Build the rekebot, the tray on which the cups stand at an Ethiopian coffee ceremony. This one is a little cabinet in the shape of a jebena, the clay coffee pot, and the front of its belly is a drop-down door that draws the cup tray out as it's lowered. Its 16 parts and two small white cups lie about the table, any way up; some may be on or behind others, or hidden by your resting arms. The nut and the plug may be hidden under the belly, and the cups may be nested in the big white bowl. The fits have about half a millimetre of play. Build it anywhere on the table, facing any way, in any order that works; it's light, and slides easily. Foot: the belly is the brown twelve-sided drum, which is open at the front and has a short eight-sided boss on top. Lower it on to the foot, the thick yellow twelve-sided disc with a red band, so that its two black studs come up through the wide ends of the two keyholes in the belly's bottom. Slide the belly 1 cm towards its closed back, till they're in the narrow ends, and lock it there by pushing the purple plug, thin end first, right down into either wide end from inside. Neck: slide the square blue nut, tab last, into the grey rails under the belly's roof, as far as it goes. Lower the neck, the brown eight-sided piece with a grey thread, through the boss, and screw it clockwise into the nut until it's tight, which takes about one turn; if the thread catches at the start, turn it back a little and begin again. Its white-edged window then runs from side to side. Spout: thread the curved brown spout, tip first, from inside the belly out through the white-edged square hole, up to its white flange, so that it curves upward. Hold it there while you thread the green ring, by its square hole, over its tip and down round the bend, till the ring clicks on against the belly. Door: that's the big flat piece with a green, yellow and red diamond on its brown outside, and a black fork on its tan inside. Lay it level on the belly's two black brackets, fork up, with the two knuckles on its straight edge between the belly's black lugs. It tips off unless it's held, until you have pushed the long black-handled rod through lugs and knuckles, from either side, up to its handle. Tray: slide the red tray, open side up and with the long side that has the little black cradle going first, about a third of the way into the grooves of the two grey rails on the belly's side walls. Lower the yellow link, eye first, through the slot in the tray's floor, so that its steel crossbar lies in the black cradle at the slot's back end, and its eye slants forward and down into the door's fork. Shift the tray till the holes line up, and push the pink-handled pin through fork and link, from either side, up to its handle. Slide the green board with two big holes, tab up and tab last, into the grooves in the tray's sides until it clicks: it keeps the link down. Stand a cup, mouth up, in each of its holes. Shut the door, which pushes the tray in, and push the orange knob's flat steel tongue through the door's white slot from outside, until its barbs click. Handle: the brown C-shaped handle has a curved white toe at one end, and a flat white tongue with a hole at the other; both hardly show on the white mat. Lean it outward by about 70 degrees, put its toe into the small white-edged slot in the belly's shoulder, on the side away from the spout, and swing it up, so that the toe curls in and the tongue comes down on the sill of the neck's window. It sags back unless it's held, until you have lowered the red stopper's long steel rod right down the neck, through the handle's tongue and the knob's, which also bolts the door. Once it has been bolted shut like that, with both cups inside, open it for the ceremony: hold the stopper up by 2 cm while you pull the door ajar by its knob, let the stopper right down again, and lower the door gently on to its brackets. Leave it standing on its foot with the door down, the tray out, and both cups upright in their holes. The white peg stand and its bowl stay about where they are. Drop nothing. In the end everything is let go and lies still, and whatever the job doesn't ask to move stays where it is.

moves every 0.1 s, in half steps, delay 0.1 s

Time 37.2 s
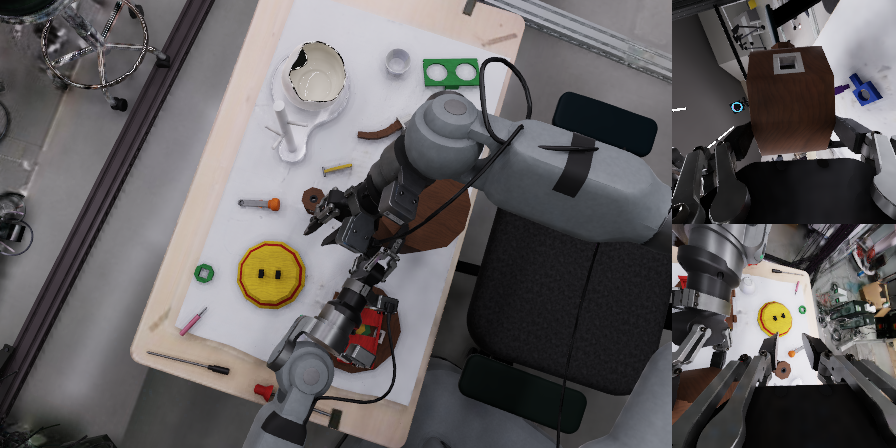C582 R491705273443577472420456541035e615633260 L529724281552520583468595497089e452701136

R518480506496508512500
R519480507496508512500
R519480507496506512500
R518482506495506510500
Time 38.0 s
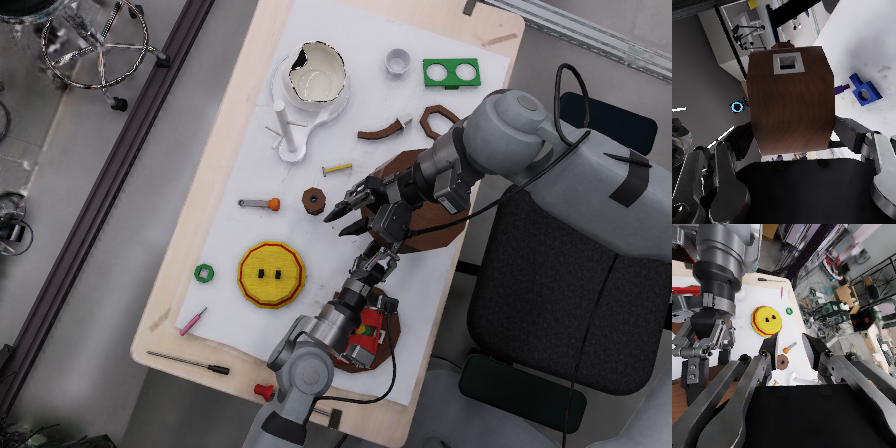C582 R499698277429566474433447551035e629647251 L529724281552520583468595497089e452701136

R518482506496506512500
R519484507496506512500
R520482509496508512500
R521482508494508513500
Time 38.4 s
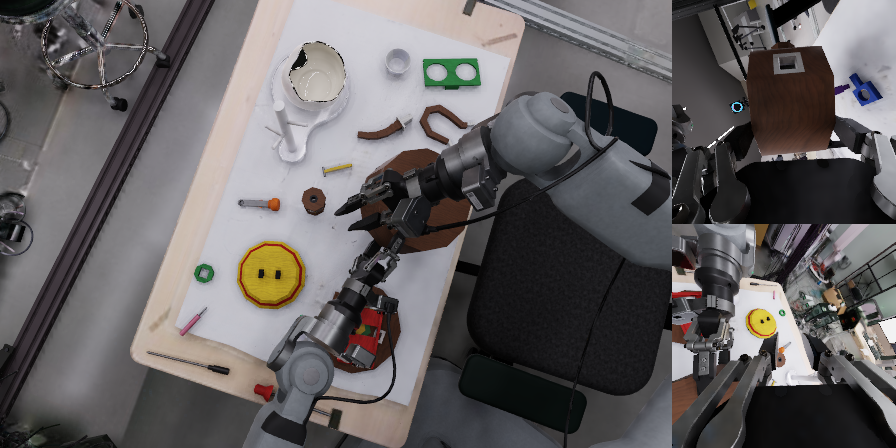C582 R503694279422558477440443556035e634654246 L529724281552520583468595497089e452701136

R519480507494508513500
R520484509496508512500
R520484509496508512500
R521484508496508512500
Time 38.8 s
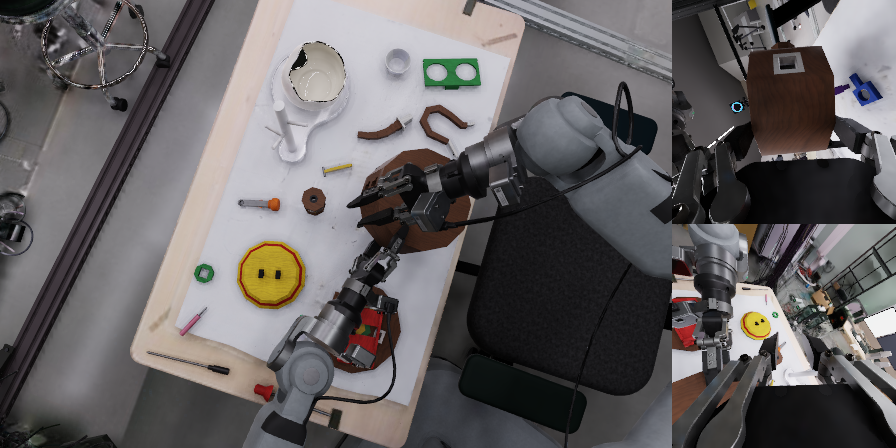C582 R507691281416551479449440561035e638661240 L529724281552520583468595497089e452701136

R521484508495508515500
R521484508495508515500
R520486509496508512500
R521486511496508512500
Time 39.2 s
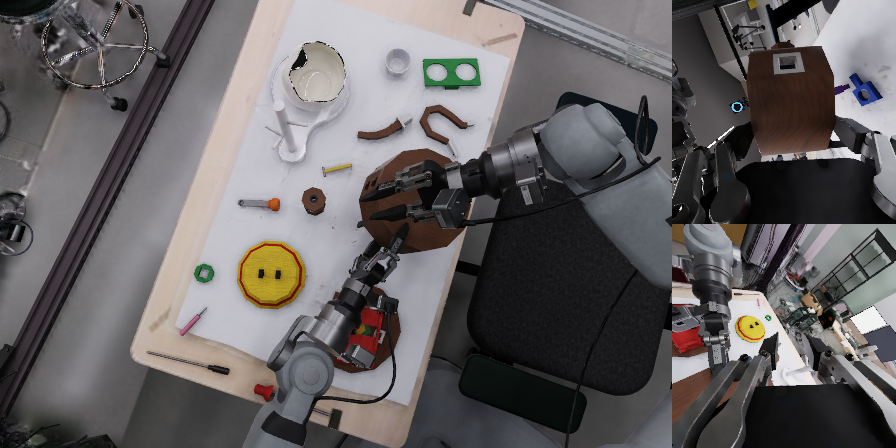C582 R512688283411542483458438566035e641667233 L529724281552520583468595497089e452701136

R523488512495510515500
R524488513495510515500
R523488512495510515500
R518490510496508512500
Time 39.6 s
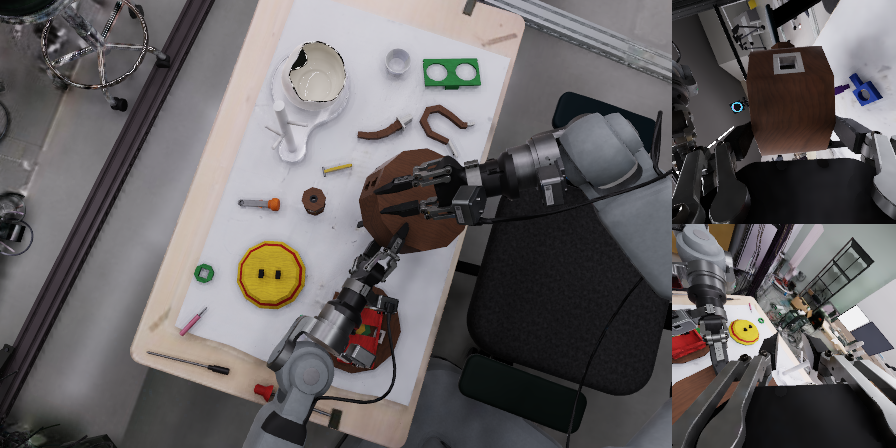C582 R517685285406531488470436571035e643673227 L529724281552520583468595497089e452701136

R521494511496508512500
R524494513495510515500
R527496514493510516500
R525494515493510516500
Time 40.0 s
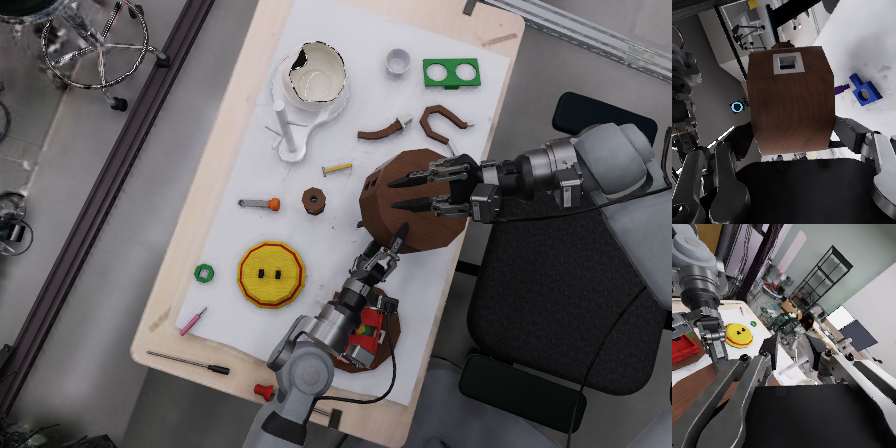C582 R521684287403523492479436574035e645677221 L529724281552520583468595497089e452701136

R518496510495508510500
R517502508496508509500
R518502510496508512500
R520502509496508512500
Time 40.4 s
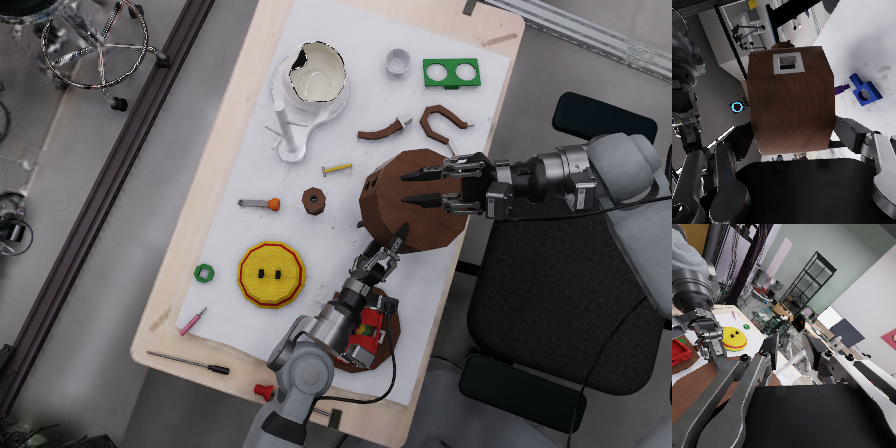C582 R525683289401515497488437577035e645681216 L529724281552520583468595497089e452701136

R520502509495506510500
R517502508495506510500
R515506510496506509500
R510504505497504507500e491526485
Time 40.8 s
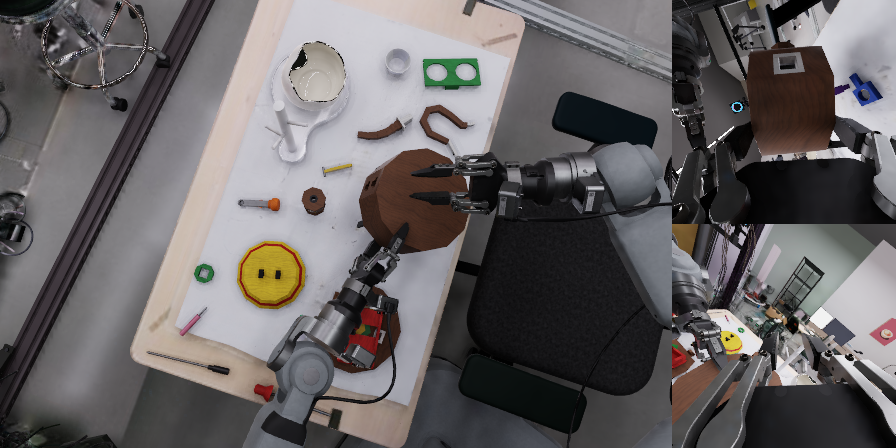C582 R528684291400507501496439579035e645685212 L529724281552520583468595497089e452701136

R509502504498504504500e489528486
R509502506497504507500
R510504505497504507500
R509506504498504504500
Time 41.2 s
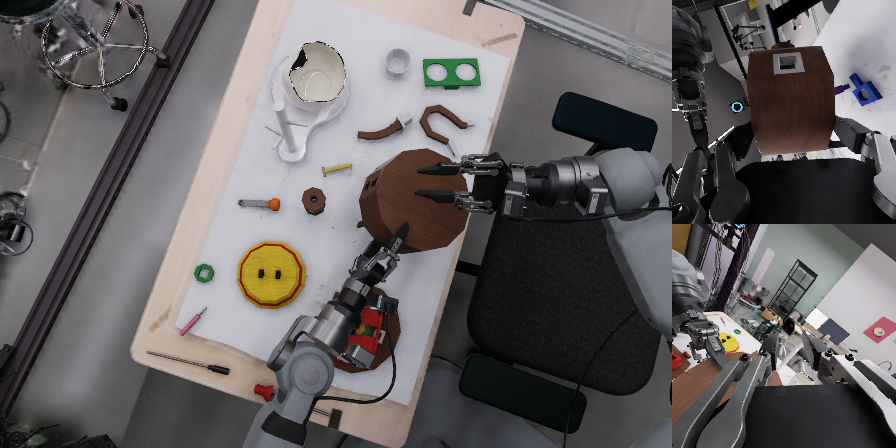C582 R531684292400503504501440580035e643689209 L529724281552520583468595497089e452701136

R508504502498504504500
R508504505499504505500e486528488
R508504505497502507500e483532487
R508502505497502507500
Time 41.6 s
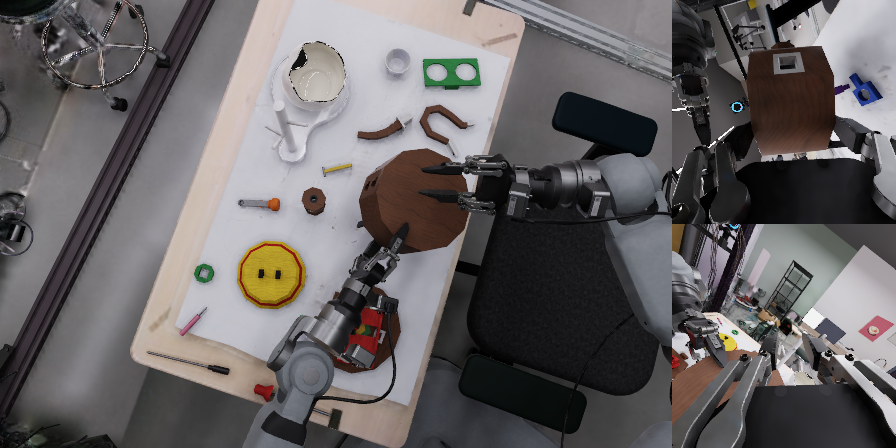C582 R532685293400500506504441580035e642692207 L529724281552520583468595497089e452701136

R508502505498504504500
R509504504498504504500
R508504505499504505500e486524488
R508504505497504507500e483528487
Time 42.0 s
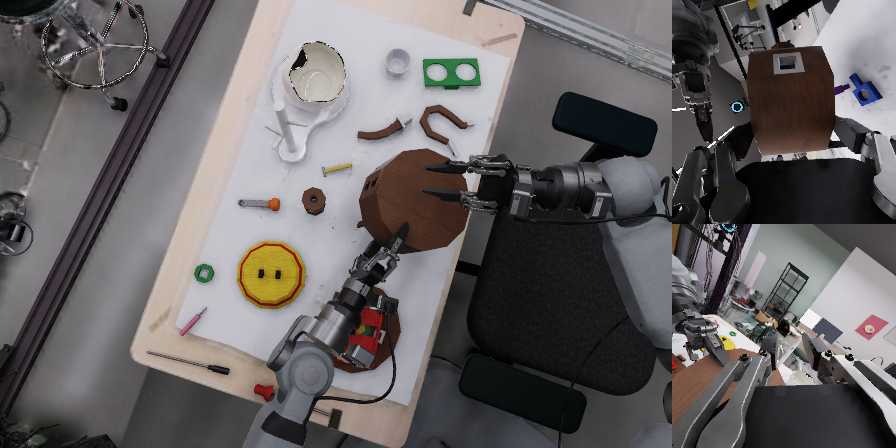C582 R533685293400497508508442581035e641695206 L529724281552520583468595498089e452701136

R508502505497504507500
R507504503
R503504501
hold
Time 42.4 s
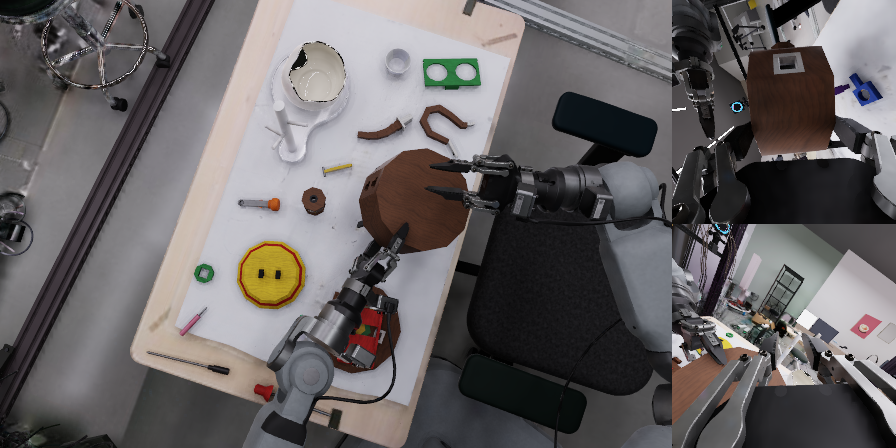C582 R535686294401495510511443581035e639698204 L529724281552520583468595498089e452701136

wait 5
L491494494498500492490
L484490486496498486490
L476488484498496485490
L480488482497498483490
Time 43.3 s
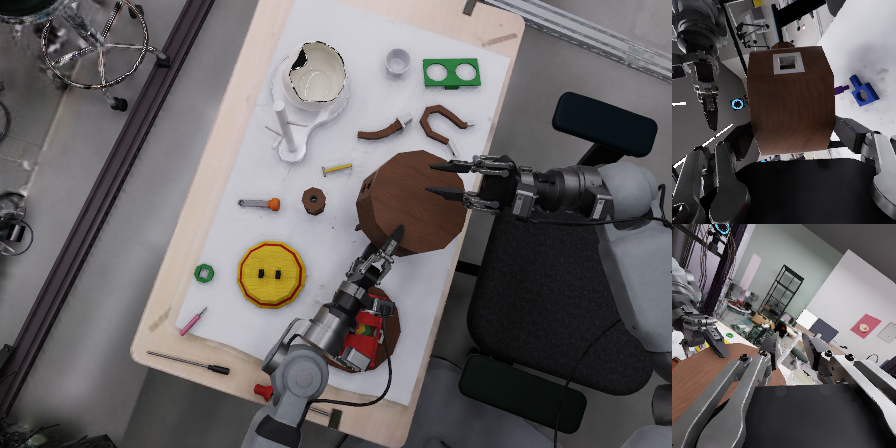C582 R535686294401494510511443582035e638698204 L527722279552518584474596496089e452702134

Re490512499 L484490486498498485490
Re490512499 L483488487498498485490
L482488485497498483490e490500480
L477486486497496483490e489498478
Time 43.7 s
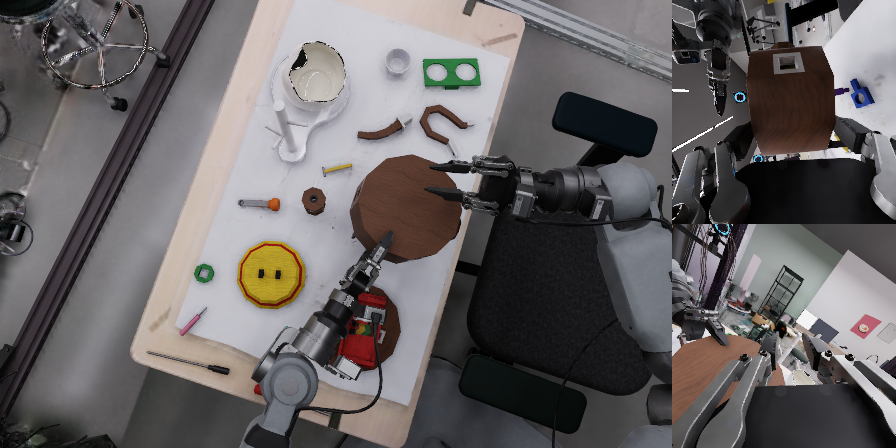C582 R535686294401494510511443582035e637700203 L523720276553514584486599493089e451703129

L477488486497496483490
L488492491498498489490
L486494492499500487490
L482490490497498480490
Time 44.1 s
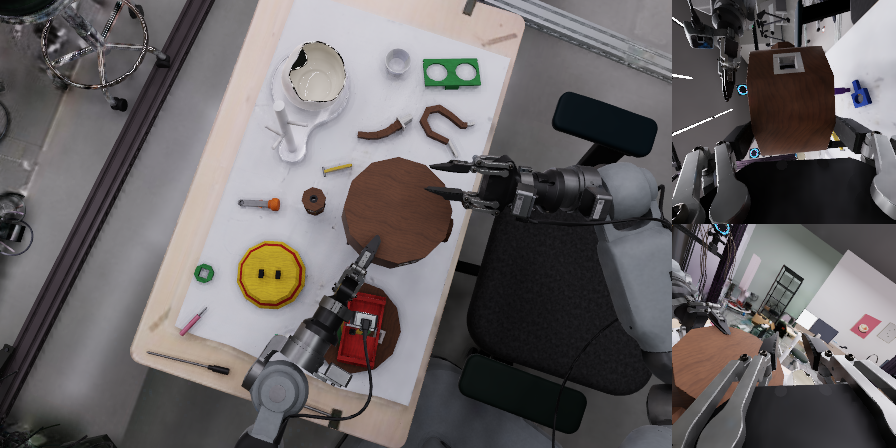C582 R535686294401494510511443582035e637700203 L519718274552510585496600491089e449703125

L470494490496496479490
L479496492497498483490
L481492493497498480490
L478492490497498476490
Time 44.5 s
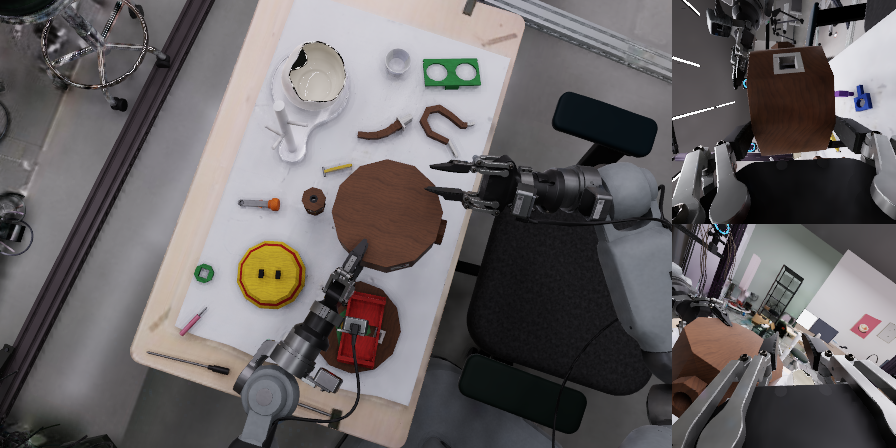C582 R535686294401494510511443582035e637700203 L515716272552504585510599489089e449705122

L475494490495498477490e498502485
L474494492494498475490e496502486
L478492490497498472490
L480494491497498476490
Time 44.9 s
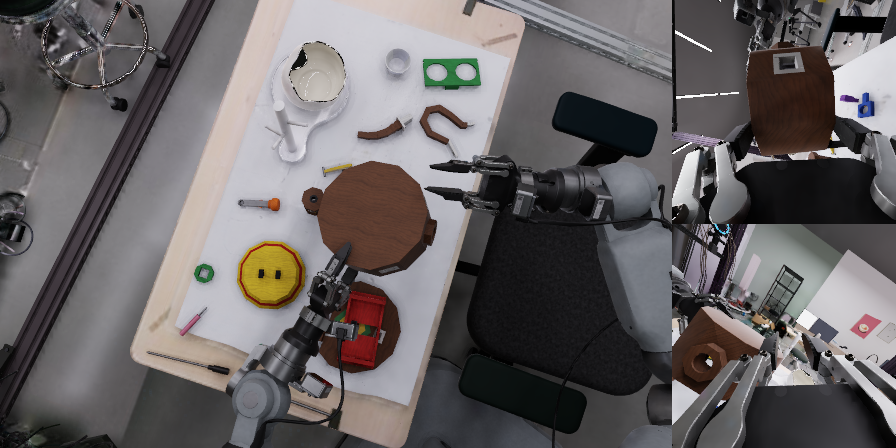C582 R535686294401494510511443582035e637700203 L510713270551497586528595487089e450706118

Re493508500 L479494492497500476490
Re493508500 L477488493497500472490
L478492495495498477490
L481494495495498477490
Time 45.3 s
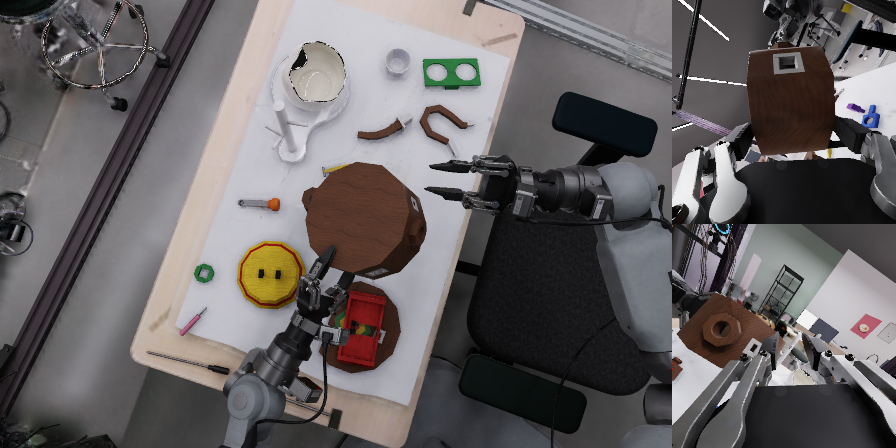C582 R535686294401494510511443582035e636701203 L506711269548490587546588485089e451708116

L480488498497498472490
L483492499498498478490
L484494500498498478490e502502499
L481492500497498472490e502502499
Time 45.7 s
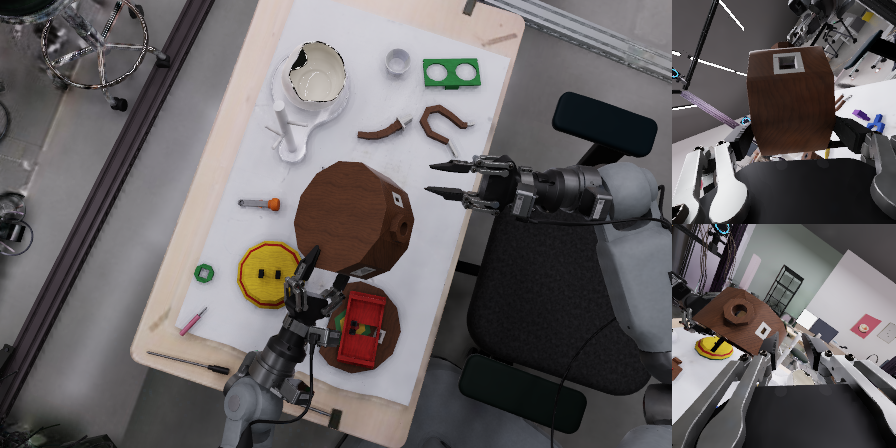C582 R535686294401494510511443582035e636701203 L501708269544483588561578485089e453710114

L486498499496500479490
R488500500 L490502499498500485490
R476502503 L490500499498500485490
R469502503 L490498499498500485490
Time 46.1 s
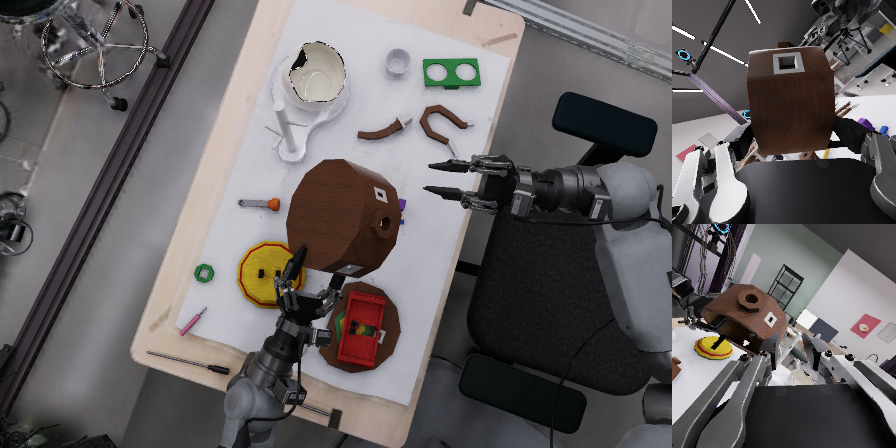C582 R534686295401494510511443582035e636701204 L497707269540479589572567484089e453710114

R469500503 L491498501500500484490
R472500501 L491498501500500484490
R472500501 L490498499498500485490
R469502503 L490498499498500485490
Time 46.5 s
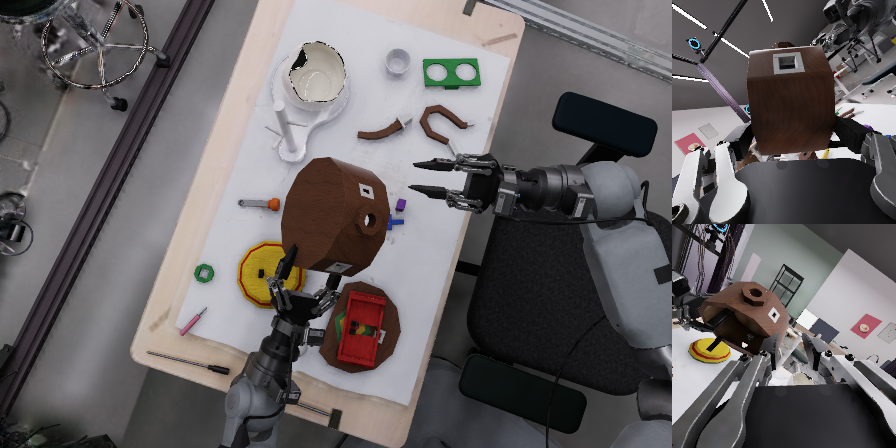C582 R528687295401494510512443582035e634702206 L494707269536476590580558484089e455711114

R468502501e483514510 L490498499499500487490
R468502501e483514510 L490498499499500487490
R471498502 L492496498498500485490
R471500502 L492496498498500485490
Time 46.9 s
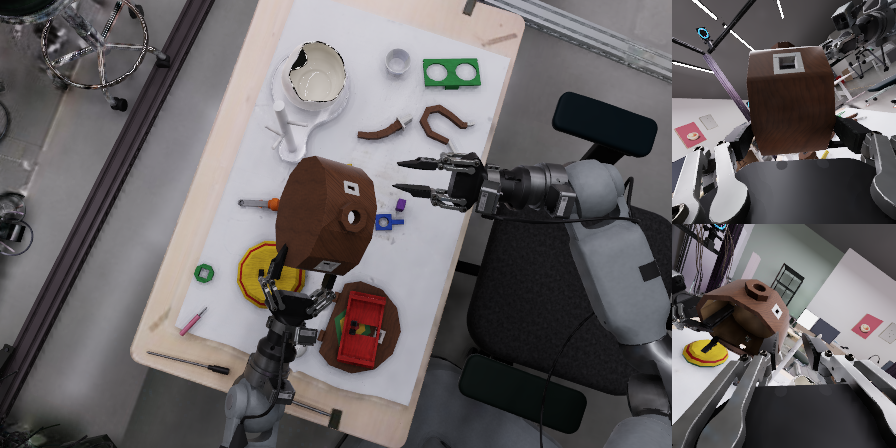C582 R522687296401494510511443582035e632704208 L491707269532474591586549484089e456712113

R471502502 L493498497500500484490
R469502500 L491498496500500484490
R469502503 L492498498498500485490e502502499
R471500502 L492496498499500487490
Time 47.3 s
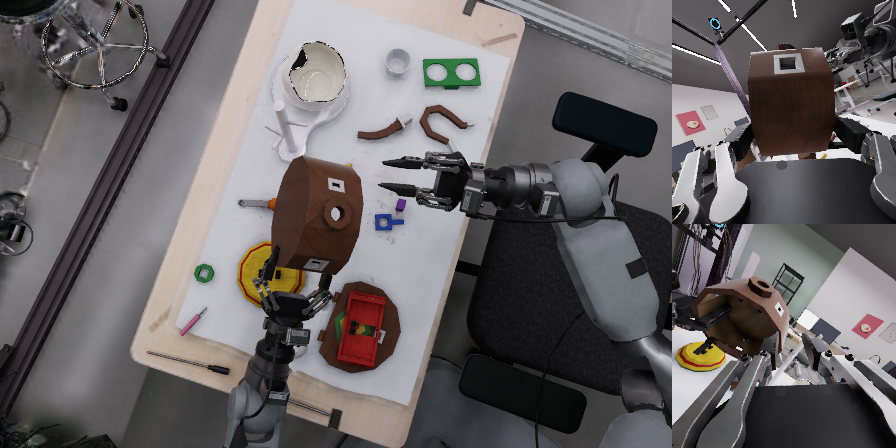C582 R516688296401494510511443582035e630705210 L488706269528472592591539485089e457713112

R471500502 L495496499500502488490
R472502501 L496498498499502487490
R475500501 L495498499499500487490
R476500503 L495498499500500488490
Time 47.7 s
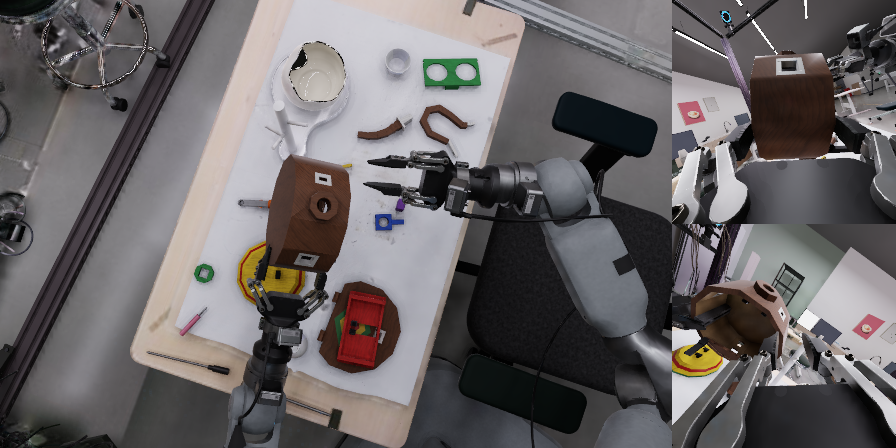C582 R511688297401494510511443582035e628706212 L485706269524470592594529485089e457713112

R478500502 L497496499501500490490
R479502501 L497496499499500491490
R485502502 L499498498500502493490
R487502501 L501496497501502495490
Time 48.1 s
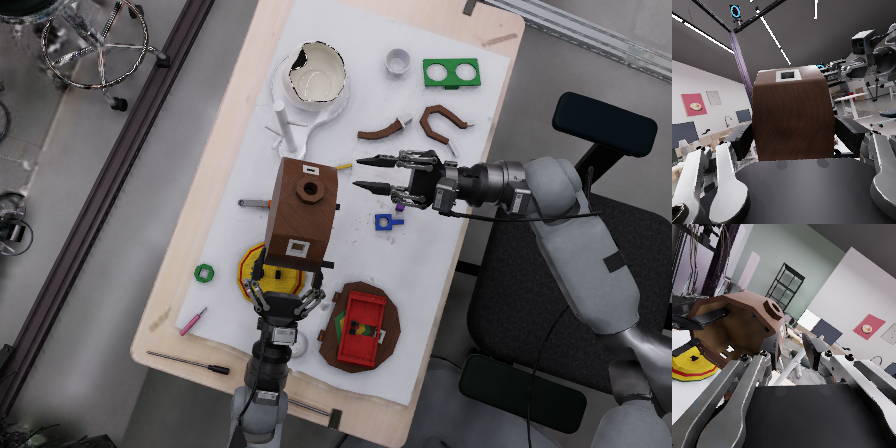C582 R507688297401494510511443582035e626706214 L483706270521470593596522486088e458714111

R488502503 L499496498500500493490
R488502503 L499496498500500493490
R488502503 L502496499501502495490
R489502502 L502496499501502495490e513510499
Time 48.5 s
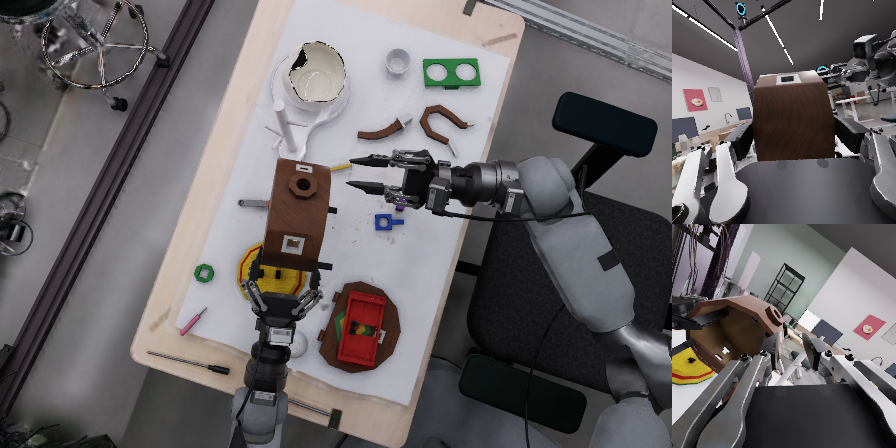C582 R504689297401494510511443582035e625707215 L481706269519469593597517486088e459715111

R489502502 L502496499e515510498
R490502503 L499498498500500496490
R490502503 L502498499500500496490
R490502503 L503496498501500495490
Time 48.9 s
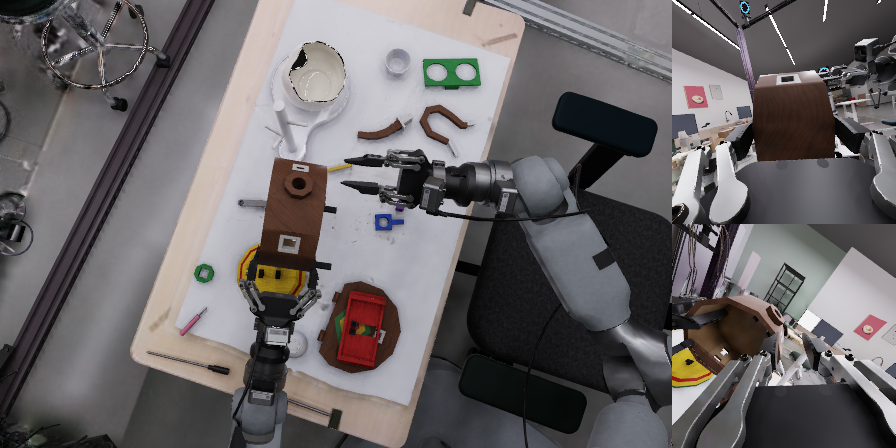C582 R502689297401494510511443582035e624707216 L481706270518469593598514486088e461716111

R491502501 L502496499501500495490
R491502501 L502496499501502495490
R489502502 L502494499501502495490
R489500502 L502496499
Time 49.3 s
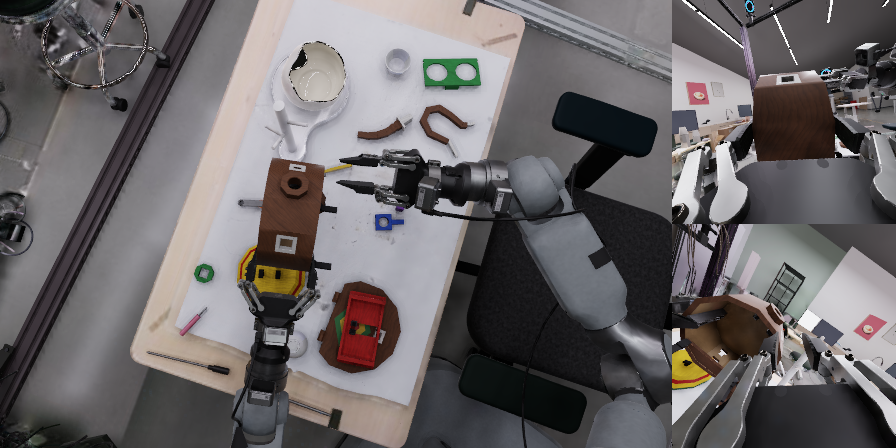C582 R500689297401494510511443582035e624707216 L480705270516469594599510487088e461716110

R490500503 L502496499500500496490
R495502503 L503498498
L506496499
L504496500
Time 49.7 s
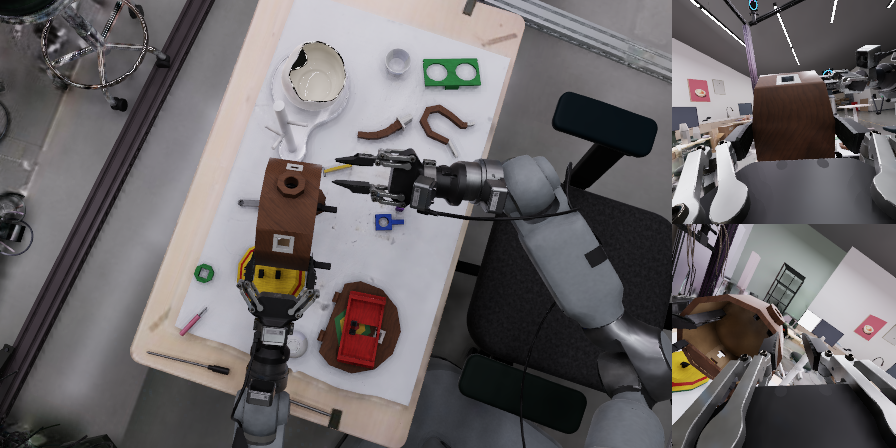C582 R499689298401494510511443582035e623708217 L479705270515469594599508487088e462717110

L503496498
L504496500
L506496499
L506496499
L506496499
L504496500
L504496500
L504498500
L504498500
L503498498
L503498498
R499506503491500501500 L503486498
R499510505483500503500 L503476498
R501514506480500503500 L503472498
R501514506482500501500 L502472499
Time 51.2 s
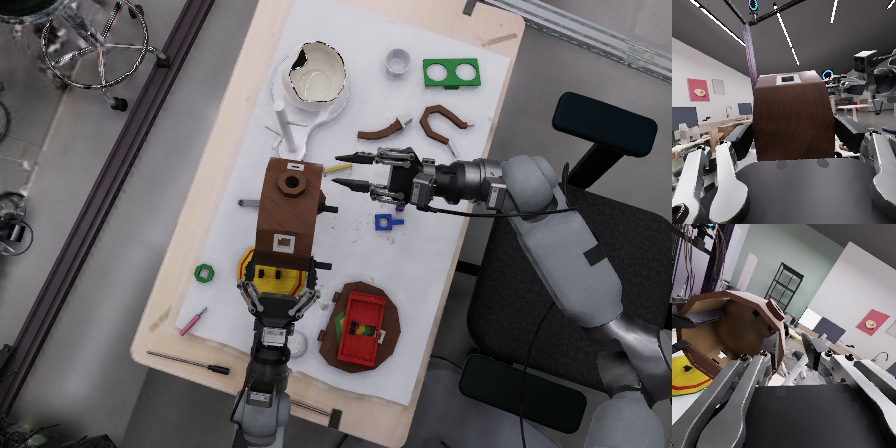C582 R499691299401494510512451586035e623708217 L480703269515469594599507487088e461716110

R500510504488500500500 L502478499
R499510503489500502500 L502480499
R499508503488500503500 L500482500
R499510503487500501500 L500480500
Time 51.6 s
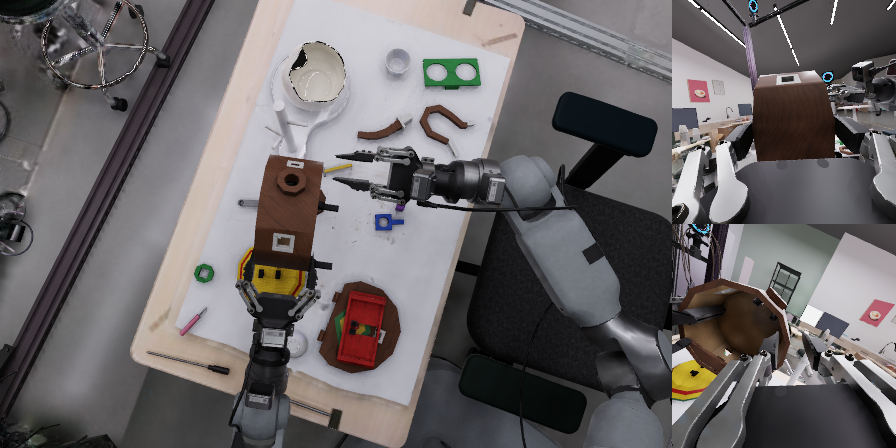C582 R499692300401494511513458590035e622708217 L480700269515469594599507487088e460716110

R501508502489500502500 L500480500
R501508502491500501500 L502482499
R499508503491500501500 L502486499
R499506503491500501500 L502486499
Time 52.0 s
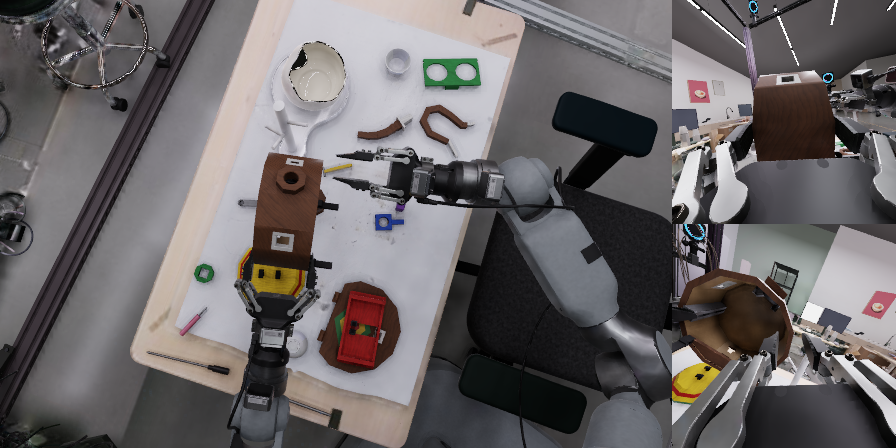C582 R499694300401494512513464592035e622708217 L480697270515469594599507487088e460715109

R500506500491500501500 L500486500
R500506500494500501500 L499486498
R500508500492500502500 L499492498
R501508502489500502500 L502494499
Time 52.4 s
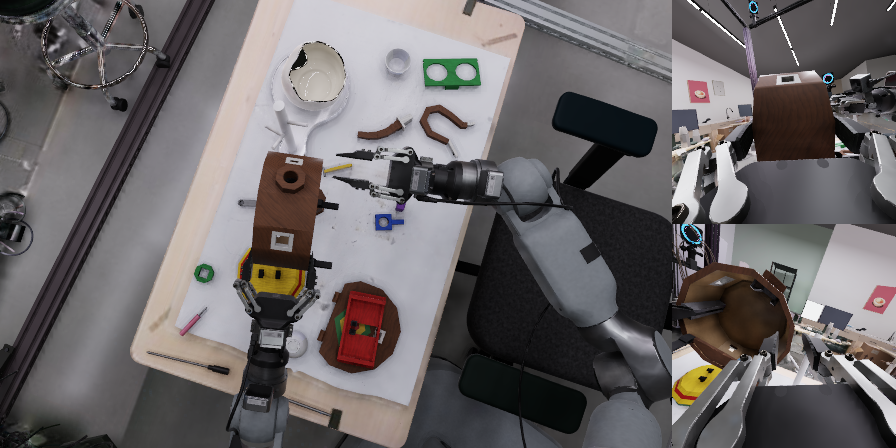C582 R499695301401493512514469594035e622709217 L480696270515469594599507487088e459715109

R499508503487498501500 L502496499
R499508503487498501500 L502496499e489492505
R500510504489500502500 Le488492503
R500510504489500502500 L506496499
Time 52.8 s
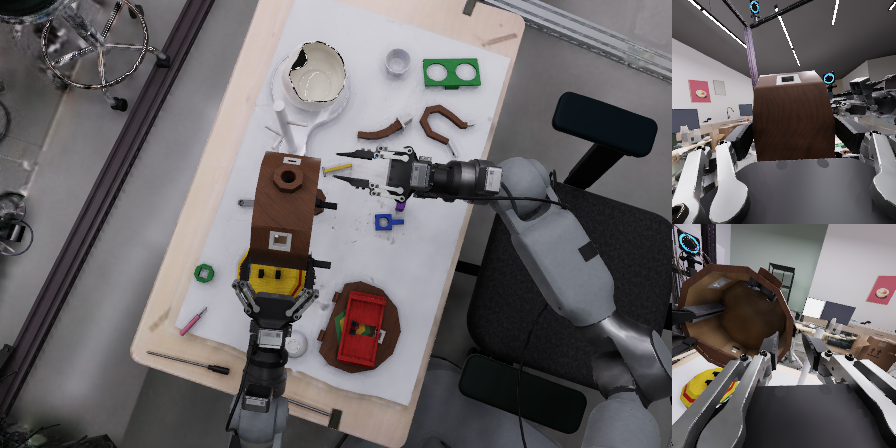C582 R499696302401493512514477596035e621709217 L479695270514469594599507487088e459715109

R499508503489500502500 L506498499
R500504500494500501500 L504498500
L504498500
hold
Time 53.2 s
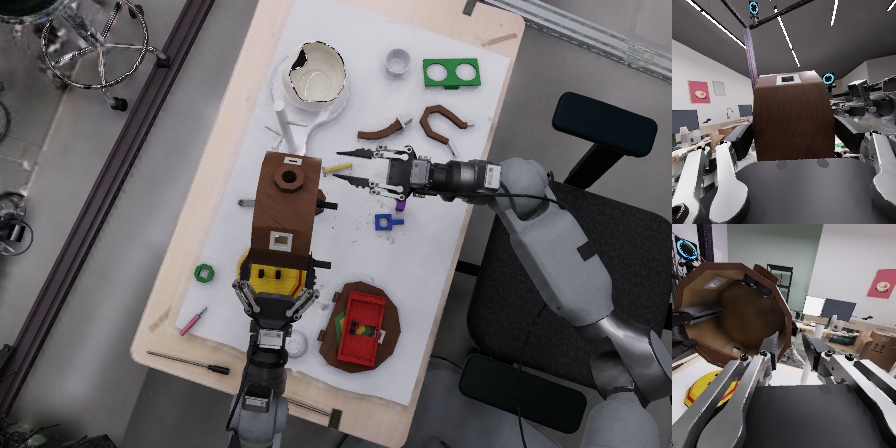C582 R499697302401493513514482597035e621709217 L479695269515469594599508487088e458714110

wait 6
R489500502
R479500504
R474500504497500499500
R485500502
R487498501
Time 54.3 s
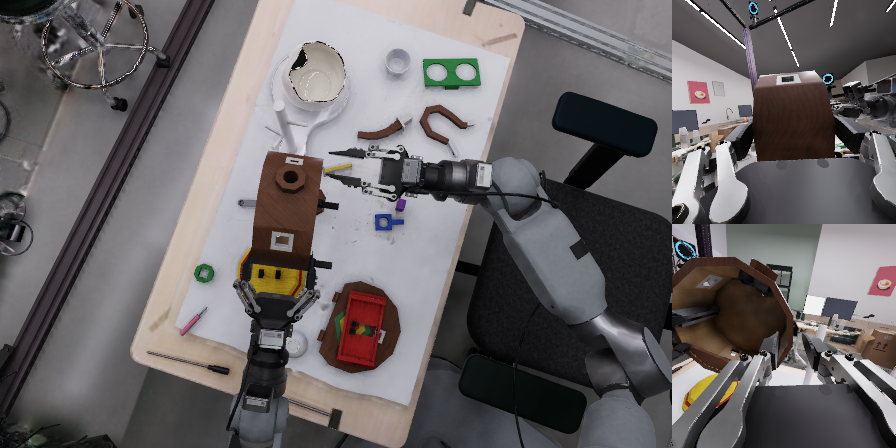C582 R496698302401493513514484598035e619710218 L480695269515469594599508487088e458714110

R483498503
R482498504
R483498503
R489498502
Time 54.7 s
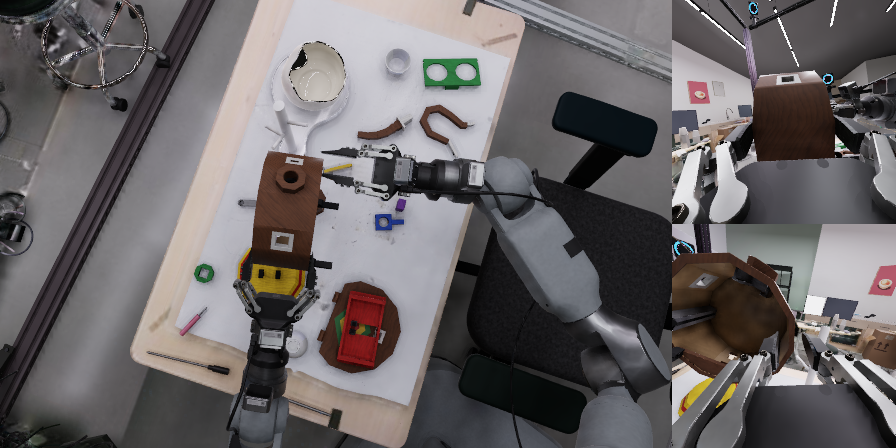C582 R493697303401493513514484598035e617710219 L480695269515469594599508487088e458714110

R489498502
R488498503
R488498503
R490500503
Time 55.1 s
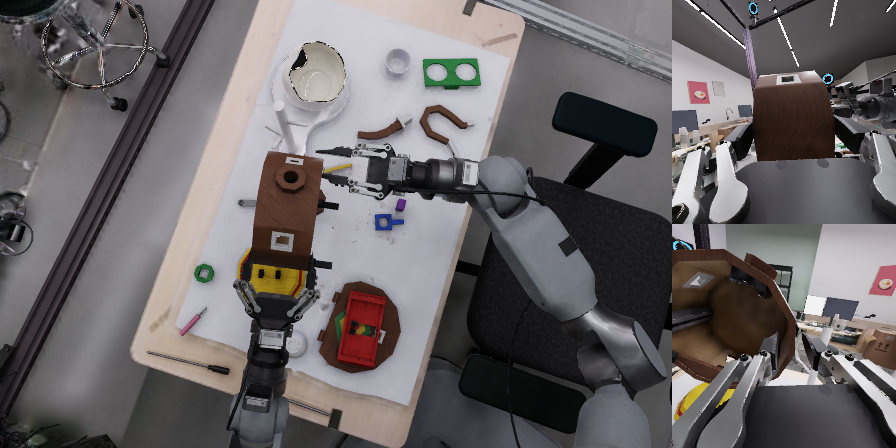C582 R490697303401493513514484598035e616711220 L480695269515469594599508487088e458714110

R490500503
R490500503
R494498501
R495498503
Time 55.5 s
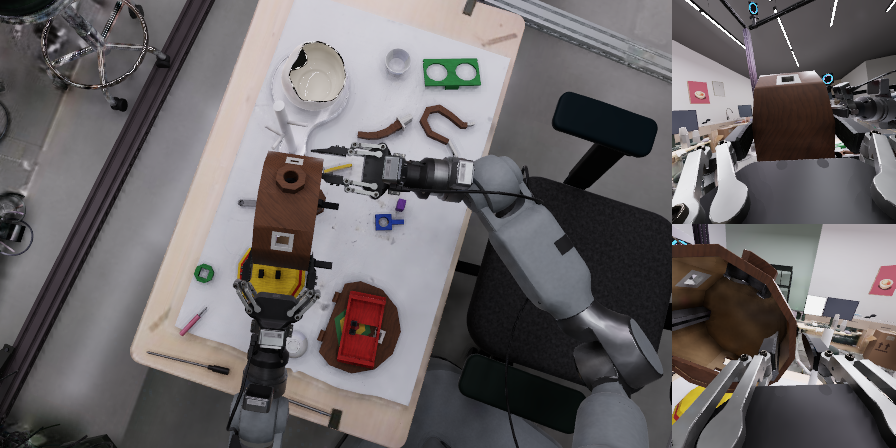C582 R489697303401493513514484598035e615711221 L480695269515469594599508487088e458714110

R492498502
R489498502
R489500502
R490500503
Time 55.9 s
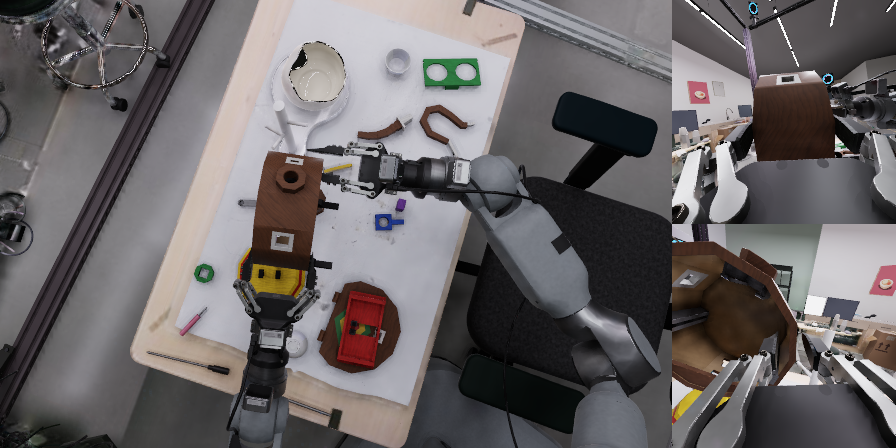C582 R487697303401493513514484598035e614711221 L480695269515469594599508487088e458714110

R490500503
R492500502
R496500500500500500465
R498500501500500500465
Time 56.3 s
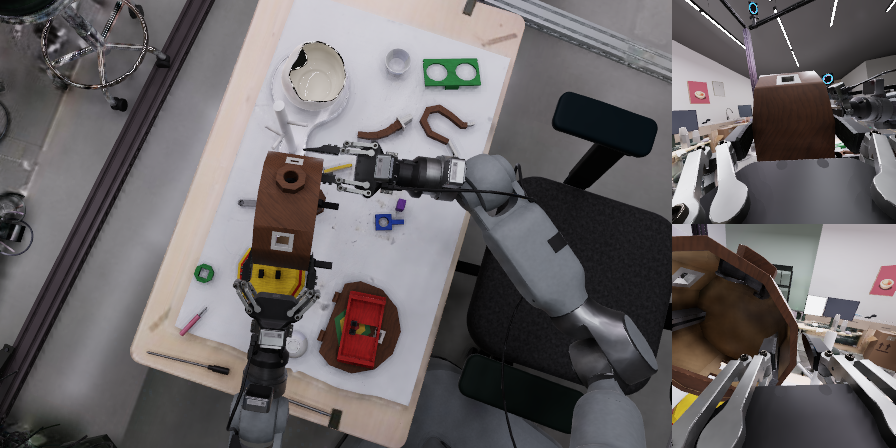C582 R486697304401493513514484598029e613711222 L480695269515469594599508487088e458714110

R499500503500500500477
R499500498500498500493
R499500498500498500493
R499498498502500499493
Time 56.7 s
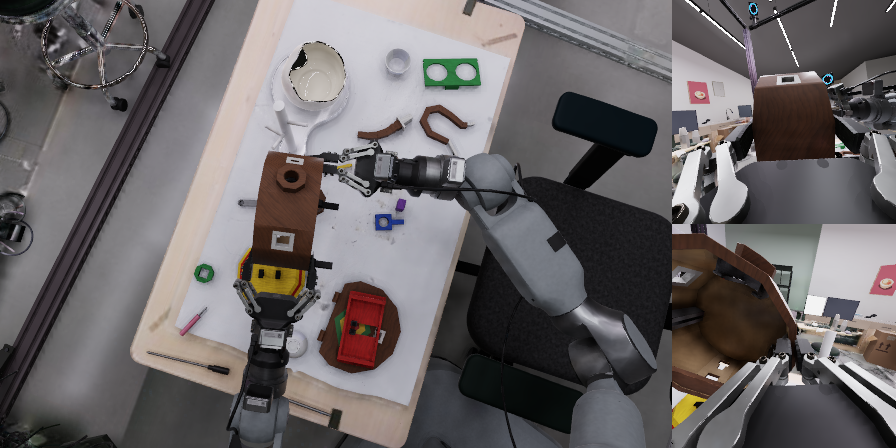C582 R486697304401493513514485598008e613711222 L480695269515468594599508487088e458714110

hold
hold
hold
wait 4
L498502501500500500514
